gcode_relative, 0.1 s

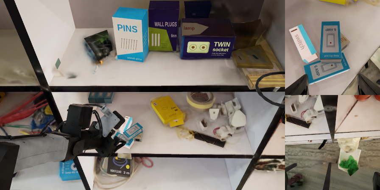R 276 -330 303, 44 -1 -90, -3 -100 -1, 98. L 369 137 68, 54 -51 -66, -69 -72 -1, 56. Camera -80 1 728, 70 7 -71, 7 -100 -3

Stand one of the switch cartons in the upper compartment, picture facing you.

T2 G91 G1 X-0.3 Y0.5 Z0.0 A0.0 B0.0 C0.0 S54.9
